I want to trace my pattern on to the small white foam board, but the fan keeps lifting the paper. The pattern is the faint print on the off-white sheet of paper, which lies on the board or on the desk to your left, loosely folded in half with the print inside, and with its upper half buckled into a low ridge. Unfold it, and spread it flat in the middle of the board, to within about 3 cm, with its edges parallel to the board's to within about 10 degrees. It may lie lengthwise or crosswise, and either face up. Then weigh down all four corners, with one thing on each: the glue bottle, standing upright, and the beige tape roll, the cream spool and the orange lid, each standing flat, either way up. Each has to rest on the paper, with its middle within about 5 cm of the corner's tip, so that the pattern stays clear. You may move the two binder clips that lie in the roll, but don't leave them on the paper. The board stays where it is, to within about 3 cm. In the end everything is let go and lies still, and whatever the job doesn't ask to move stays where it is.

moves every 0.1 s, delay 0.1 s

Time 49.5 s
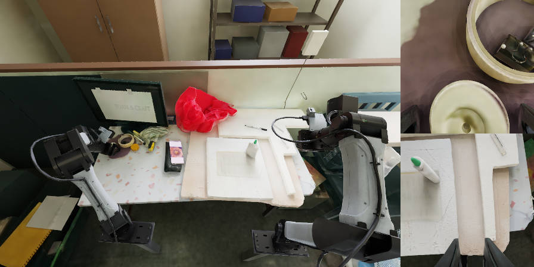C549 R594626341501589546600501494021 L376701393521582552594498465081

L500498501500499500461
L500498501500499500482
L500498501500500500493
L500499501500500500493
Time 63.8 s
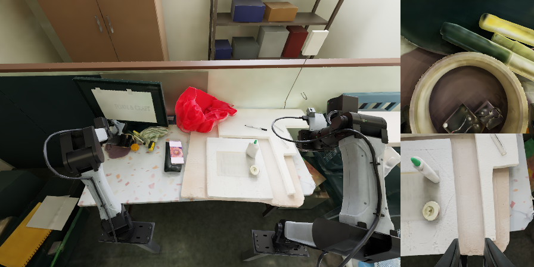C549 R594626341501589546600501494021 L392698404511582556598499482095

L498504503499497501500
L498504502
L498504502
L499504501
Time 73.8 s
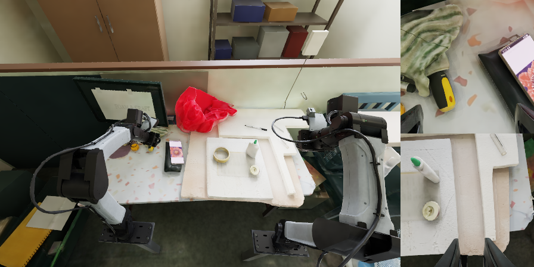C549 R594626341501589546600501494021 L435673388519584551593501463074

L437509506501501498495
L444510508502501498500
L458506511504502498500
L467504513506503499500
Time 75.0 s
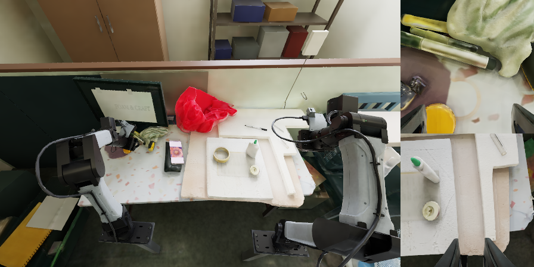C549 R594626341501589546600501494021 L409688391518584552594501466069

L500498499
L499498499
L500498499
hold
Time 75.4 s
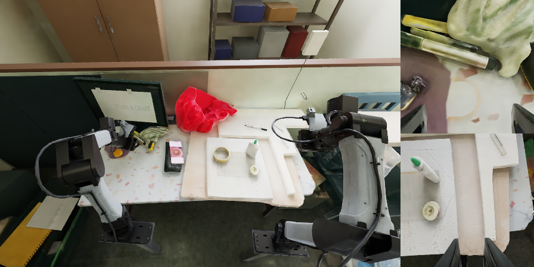C549 R594626341501589546600501494021 L409687391520583553594499466069

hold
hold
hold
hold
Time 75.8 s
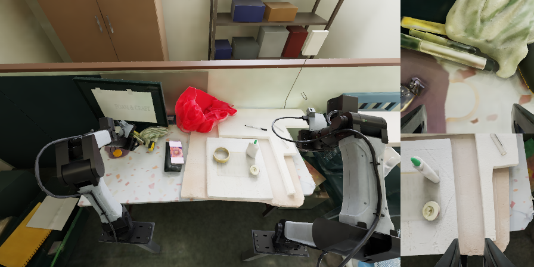C549 R594626341501589546600501494021 L409687391521582553594498465069

L499500499
L498499499500499501500
L496499499500497501500
L495499498500495501500
L491498496500491501500
L486496496501487501500
L478491494501478502500
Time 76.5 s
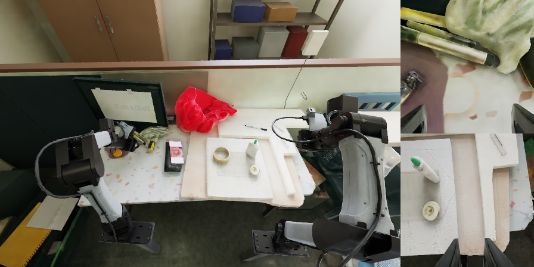C549 R594626341501589546600501494021 L408690389519583552595497470069

L472486492502471502500
L466482490502464502500
L462483489502460502500
L464486489502461502500
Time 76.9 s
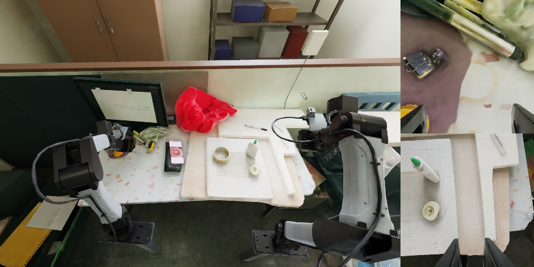C549 R594626341501589546600501494021 L400688386503584554600498497069

L468488490502463502500
L468492489502473503500
L467495489503482503500
L471497491503489503500
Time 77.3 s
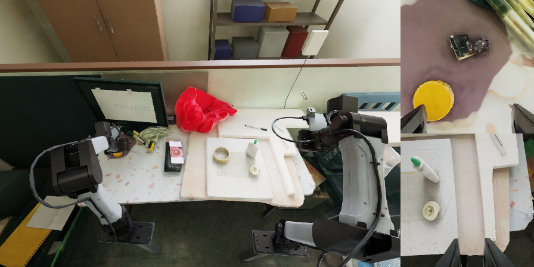C549 R594626341501589546600501494021 L392689383489585552597498524069

L480497494503494503500
L490496498502497503500
L494496499502498503500
L495495501502498503500
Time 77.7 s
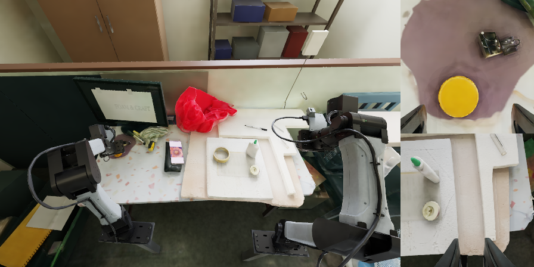C549 R594626341501589546600501494021 L388690382486584553596498528069

L495495500501498503500
L495494501501498503500
L495494501501498503500
L496494501502498502500
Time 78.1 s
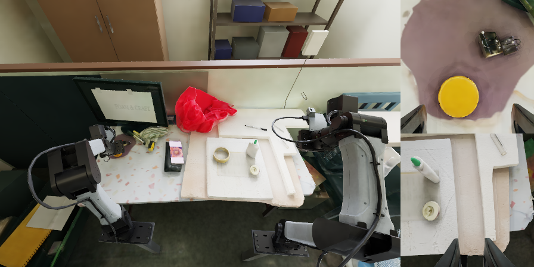C549 R594626341501589546600501494021 L387690382486584553596498528069

L496494501
L498495500
L499496500
L499497500
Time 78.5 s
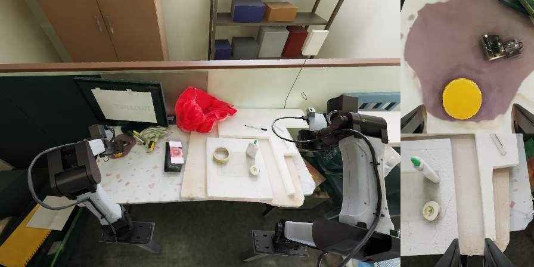C549 R594626341501589546600501494021 L387689382484583554596500529069

hold
hold
hold
L500501500
L500502500
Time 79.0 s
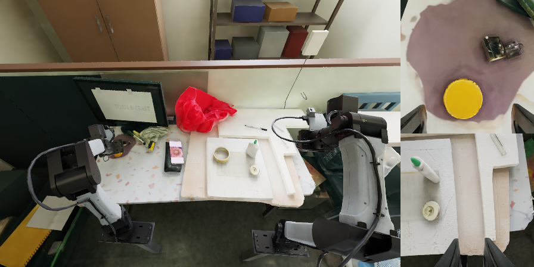C549 R594626341501589546600501494021 L386688382484583554596500529069

L499505500
L498508500
L497514500
L497520500
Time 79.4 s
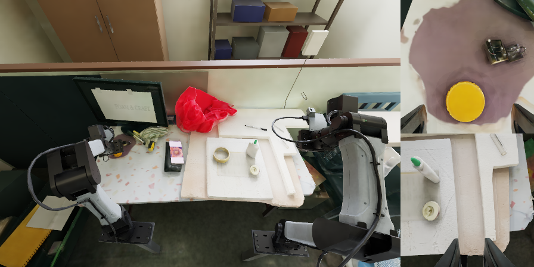C549 R594626341501589546600501494021 L385688383482581556595500530069

L498527500497500499500
L500533498495501498500
L501535497495501498500
L501533498495501498500
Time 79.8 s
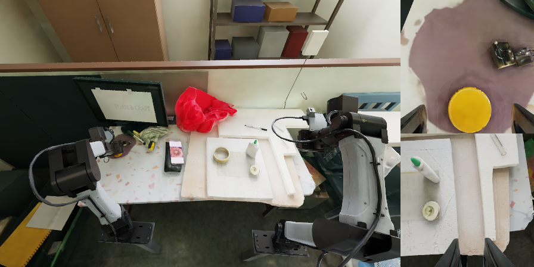C549 R594626341501589546600501494021 L384693384482580557595500531069

L502530498496501498500
L502527497496501499500
L502521497496501499500
L502518496496501498500
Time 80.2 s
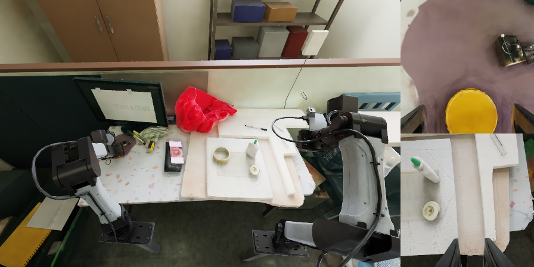C549 R594626341501589546600501494021 L384697384482581556595500531069

L503515497496501498500
L503515497496501499500
L502515497496501499500
L503515497496501498500
L503511498497501499500
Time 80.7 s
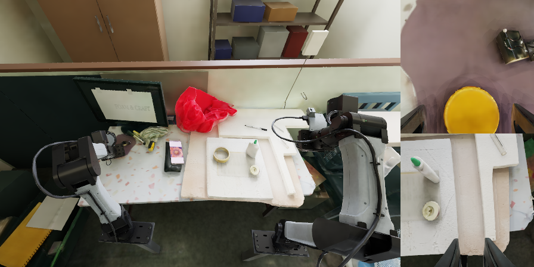C549 R594626341501589546600501494021 L384700383482582555595500531069

L502505500
L501502500
hold
hold
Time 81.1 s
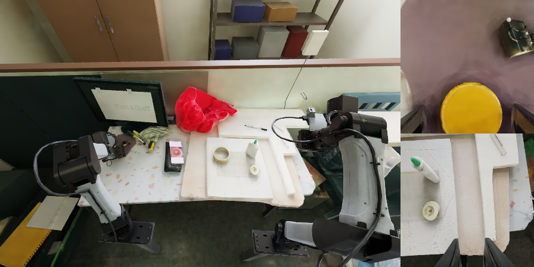C549 R594626341501589546600501494021 L384701383483583554595500531069

hold
L501500501500501500469
L500500501500501500469
L500500501500501500485
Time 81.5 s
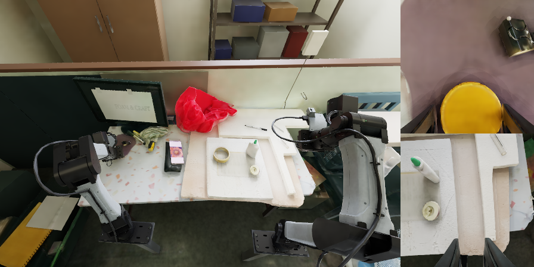C549 R594626341501589546600501494021 L384701383483583553595500531045

L500499501500500500493
L500499501500500500493
L500499501500500500493
L499499500
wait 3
L500498501500500500505
L500496501
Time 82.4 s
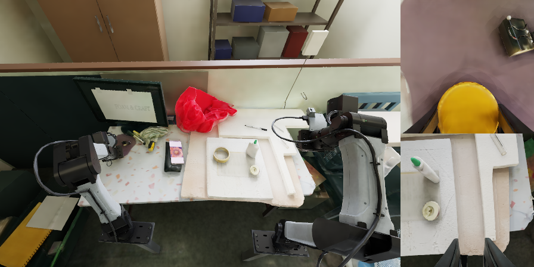C549 R594626341501589546600501494021 L384701383483583553595500531045

L499492502
L499488502
L498480503
L498471504
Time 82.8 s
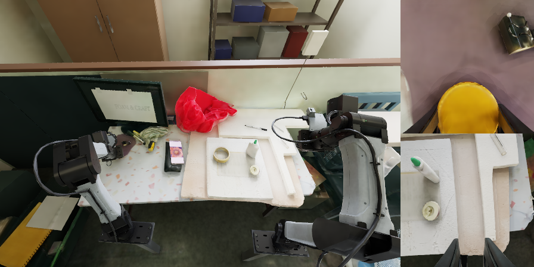C549 R594626341501589546600501494021 L384701382484585551595500530045

L498456505504500502500
L496443509506500503500
L504438510508502504500
L514441507509504504500
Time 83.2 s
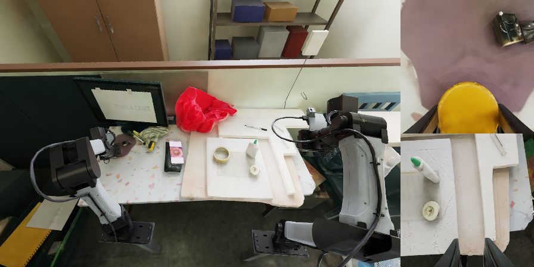C549 R594626341501589546600501494021 L385692380485586548595499530045

L536450500507509503500
L555456497507514503500
L571463492506517502500
L579473485503517501500
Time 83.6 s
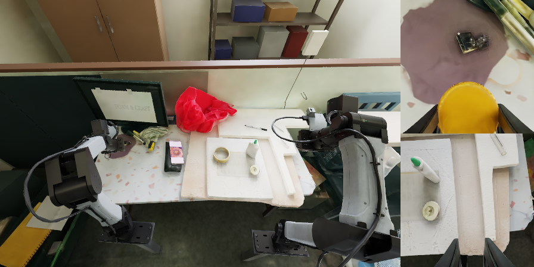C549 R594626341501589546600501494021 L401678379491584554599500516045

L578482483502517500500
L574486483502515500500
L573492481502514499500
L574495481502514499500
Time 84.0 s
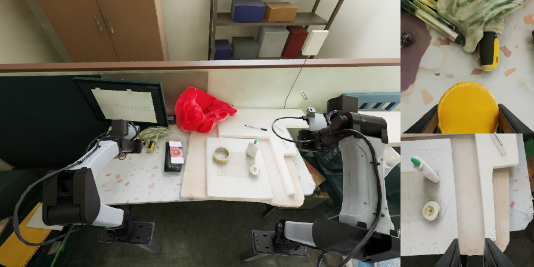C549 R594626341501589546600501494021 L429673374504584555600501491045

L576498479502514499500
L576499479501513499500
L576499479501513499500
L575499480501512499500
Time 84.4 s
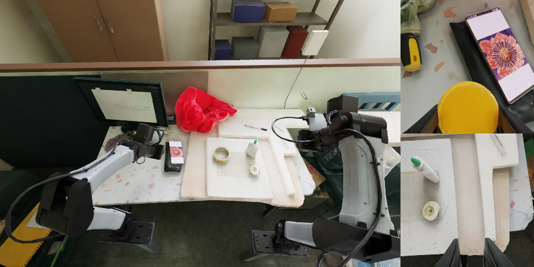C549 R594626341501589546600501494021 L458673366517583552595501468045

L574499483501512499500
L575497488502512498500
L576493491503512497500
L578492492504512497500
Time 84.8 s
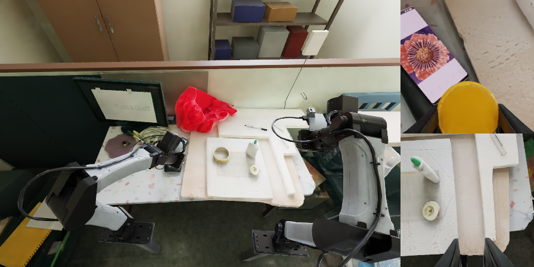C549 R594626341501589546600501494021 L483676357526585546586501449045

L580493491503512497500
L582494490503513496500
L576494491503512496500
L570495491503511496500
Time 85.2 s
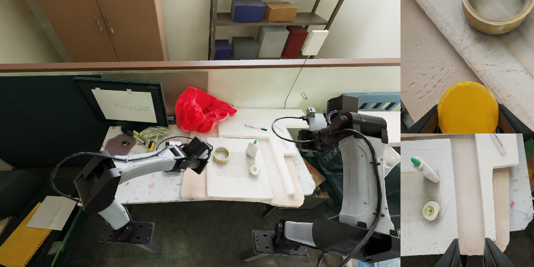C549 R594626341501589546600501494021 L510677351535585540574502433045

L557497494502510496500
L549500495502509497500
L533509498502505497500
L523516498502503496500
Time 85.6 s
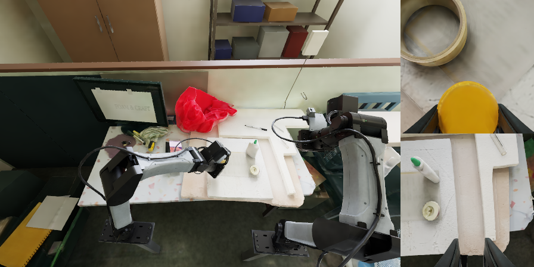C549 R594626341501589546600501494021 L526680348539584537567502426045

L512520499501501497500
L504525498
L499527495
L497523494
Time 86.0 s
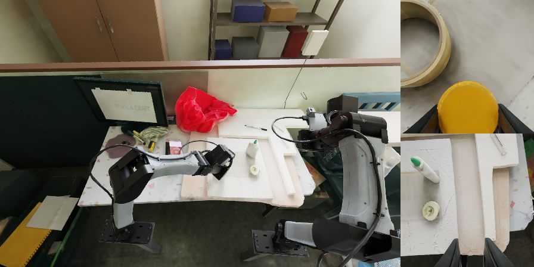C549 R594626341501589546600501494021 L529685349542582538566501425045

L498514495
L500508496
L500506496
L500506496
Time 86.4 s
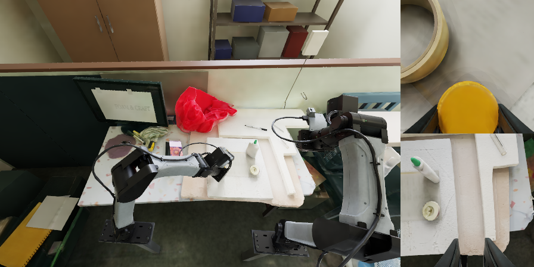C549 R594626341501589546600501494021 L529688349542583538566501425045

L500505496
L500505496
L499505496
L500504497
